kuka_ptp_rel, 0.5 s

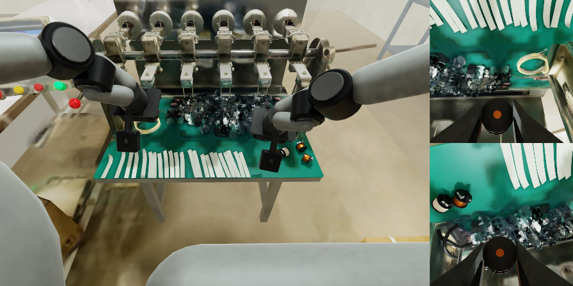R joints -98 39 -108 -109 -34 4 -38, 474 -66 141, 50 7 -86, 14 98 15, 30. L joints -74 75 -72 -116 -66 -38 -34, 486 230 196, 50 -3 -87, 7 100 1, 29. Torso joints 515. Base. Camera 62 61 534, 70 1 -71, 0 -100 -1

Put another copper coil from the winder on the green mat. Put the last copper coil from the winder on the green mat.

R: PTP_REL {A1 -0.01, A2 1.34, A3 -2.08, A4 0.15, A5 -1.24, A6 0.24, A7 0.20}
R: GRIP(0.0)
L: PTP_REL {A1 0.04, A2 -1.30, A3 -0.64, A4 -1.22, A5 0.35, A6 1.26, A7 -1.52}
L: GRIP(0.0)
